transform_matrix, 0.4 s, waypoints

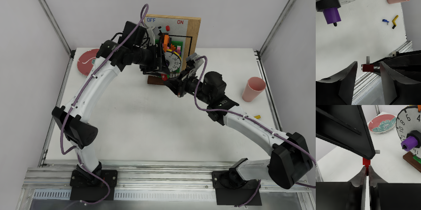R 315 -8 296, 58 81 -7, 76 -57 -32, 5. L 341 12 323, 38 -66 -65, -34 -76 56, 41. Camera -169 18 962, 49 2 -87, 1 -100 -1
right matrix: 0.294 0.758 0.583 0.315 -0.134 -0.571 0.810 -0.008 0.946 -0.316 -0.066 0.296; gripper: 0.005
left matrix: 0.862 -0.336 0.380 0.341 -0.005 -0.755 -0.656 0.012 0.508 0.563 -0.652 0.323; gripper: 0.041

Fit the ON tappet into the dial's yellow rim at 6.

right gripper: 0.000
left matrix: 0.867 -0.341 0.362 0.339 -0.019 -0.750 -0.661 0.009 0.497 0.566 -0.657 0.319; gripper: 0.042
